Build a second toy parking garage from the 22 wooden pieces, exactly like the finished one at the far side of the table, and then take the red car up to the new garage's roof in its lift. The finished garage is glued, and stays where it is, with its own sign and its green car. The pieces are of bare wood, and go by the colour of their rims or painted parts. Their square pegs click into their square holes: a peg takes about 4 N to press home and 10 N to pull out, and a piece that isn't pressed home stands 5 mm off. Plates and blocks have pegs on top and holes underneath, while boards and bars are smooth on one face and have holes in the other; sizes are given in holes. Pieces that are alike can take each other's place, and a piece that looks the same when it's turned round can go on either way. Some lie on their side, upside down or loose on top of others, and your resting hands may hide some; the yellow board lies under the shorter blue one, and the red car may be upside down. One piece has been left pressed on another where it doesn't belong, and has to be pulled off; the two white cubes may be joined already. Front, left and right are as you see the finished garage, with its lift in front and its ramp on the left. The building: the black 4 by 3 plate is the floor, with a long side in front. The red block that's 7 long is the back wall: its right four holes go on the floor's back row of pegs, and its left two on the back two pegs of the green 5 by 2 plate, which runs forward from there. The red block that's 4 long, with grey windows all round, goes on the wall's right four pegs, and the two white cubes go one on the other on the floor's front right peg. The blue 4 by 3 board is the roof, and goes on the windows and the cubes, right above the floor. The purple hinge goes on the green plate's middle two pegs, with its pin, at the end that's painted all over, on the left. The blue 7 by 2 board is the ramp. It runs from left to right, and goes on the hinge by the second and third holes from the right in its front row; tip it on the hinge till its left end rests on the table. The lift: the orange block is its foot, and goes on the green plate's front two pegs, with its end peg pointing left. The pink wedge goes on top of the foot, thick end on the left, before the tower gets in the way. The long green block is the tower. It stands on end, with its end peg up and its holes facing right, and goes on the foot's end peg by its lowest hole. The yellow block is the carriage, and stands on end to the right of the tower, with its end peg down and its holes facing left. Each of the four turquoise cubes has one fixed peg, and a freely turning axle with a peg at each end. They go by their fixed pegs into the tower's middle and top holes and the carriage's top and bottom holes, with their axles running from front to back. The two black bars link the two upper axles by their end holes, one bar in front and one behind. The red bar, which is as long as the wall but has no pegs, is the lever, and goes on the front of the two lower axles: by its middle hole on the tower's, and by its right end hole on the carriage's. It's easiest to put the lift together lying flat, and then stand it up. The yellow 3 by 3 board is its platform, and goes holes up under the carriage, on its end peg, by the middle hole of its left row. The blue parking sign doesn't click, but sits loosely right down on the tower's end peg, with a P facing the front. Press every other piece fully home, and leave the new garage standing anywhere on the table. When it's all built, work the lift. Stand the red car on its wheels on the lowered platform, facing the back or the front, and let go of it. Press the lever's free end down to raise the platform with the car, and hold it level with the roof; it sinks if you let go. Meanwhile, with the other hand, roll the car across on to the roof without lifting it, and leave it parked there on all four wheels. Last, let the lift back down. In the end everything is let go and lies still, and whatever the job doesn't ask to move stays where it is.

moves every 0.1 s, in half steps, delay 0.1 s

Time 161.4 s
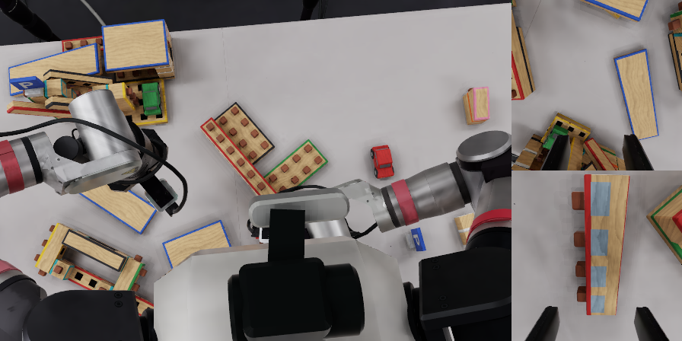C581 R528795264500600500505500600065e584708280 L447766293500600499424500435044e398675263

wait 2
R500506498
R500510498
R498520496
R498530496
R500534496
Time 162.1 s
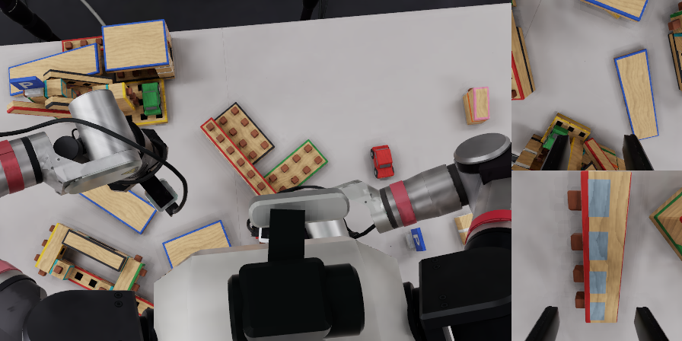C581 R528797264500600500506500600065e584708279 L447766293500600499424500435044e398675263

R502534498
R502524498
R500516498
R498508498500500502460
R500504498500500502460
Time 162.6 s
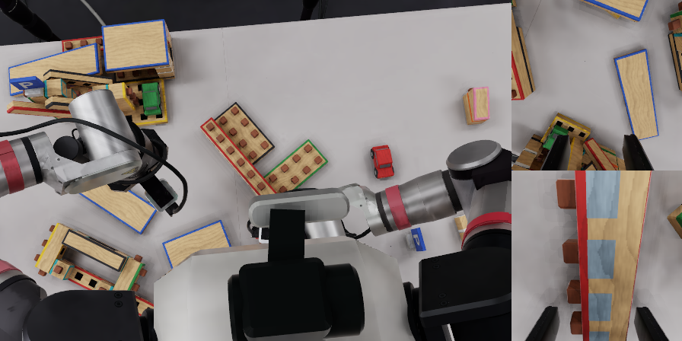C581 R528804263500600500506500600065e582711277 L448766293500600499424500435044e398675263

R502500500500500500460
R502500500500500500460
R502500500500500500460
R502500500500500500460
hold
